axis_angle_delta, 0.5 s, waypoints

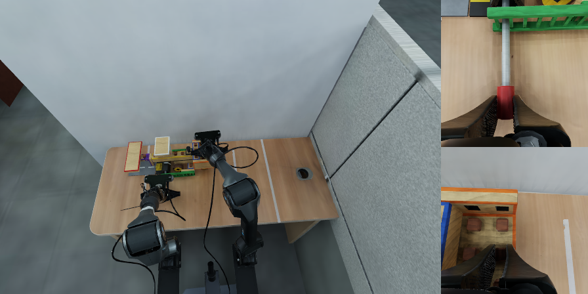R 419 -15 107, 50 0 -86, 6 -100 3, 13. L 246 199 29, 41 3 -91, 5 -100 -1, 18. Camera -173 -37 1026, 56 -3 -83, -4 -100 0

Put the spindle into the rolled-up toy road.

right rotation: 0.74 -0.67 -0.06 0.1; gripper: 0.0
left position: 1.7 0.2 0.1; rotation: 0.49 -0.87 0.02 0.8; gripper: 0.0
